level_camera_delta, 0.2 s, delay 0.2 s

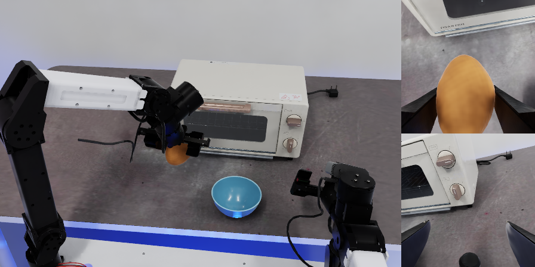R 274 626 695, -6 22 97, 96 26 0, 88. L -52 627 787, 15 88 46, 95 0 -31, 58. Camera 734, 0 59 81, 100 0 0

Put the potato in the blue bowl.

R500500500 L553498467500498500460
